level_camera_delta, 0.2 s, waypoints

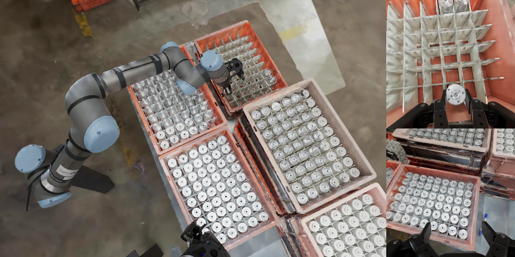R 60 845 -66, 39 85 34, 63 2 -77, 88. L 163 1155 573, 32 94 11, 33 0 -94, 34. Camera 1265, 0 95 30, 100 0 0

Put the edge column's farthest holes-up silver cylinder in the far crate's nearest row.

L500511500500500500466
